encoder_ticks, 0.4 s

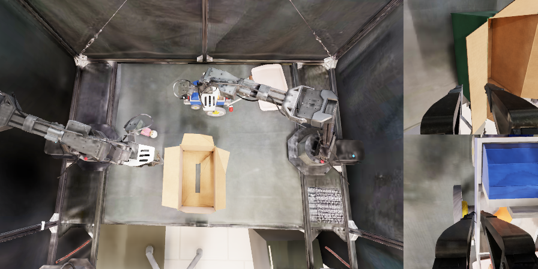R joints -23 27 -16 0 80 -22, 188 -26 110, -1 -4 -100, 100 0 -1, 3. L joints -17 -27 35 10 52 -112, -74 159 206, -2 -51 -86, 0 -86 51, 26. Camera -144 -1 987, 21 1 -98, 2 -100 -1
1790,2352,1861,2044,2963,1798,3,1850,1743,2448,2165,2645,770,26

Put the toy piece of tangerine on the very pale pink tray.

1807,2326,1906,2041,2930,1813,0,1850,1743,2448,2165,2645,770,26
